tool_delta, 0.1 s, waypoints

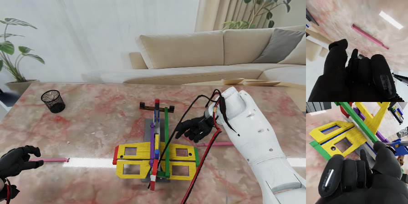R 105 569 361, -99 11 -1, -11 -99 4, 31, tips -3 -135 191, 8 -168 186, -26 -133 97, -14 -131 88, 7 -125 77. L -407 585 260, 59 72 36, -66 17 73, 32, tips -46 129 193, -36 156 186, -41 124 94, -31 126 85, -12 122 85. Camera 689, 1 73 68, 100 -1 0

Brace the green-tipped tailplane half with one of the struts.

R501500501499500502503t500500500i500500500r500500500 L594512458493509547503t501500500r500500500l500500500
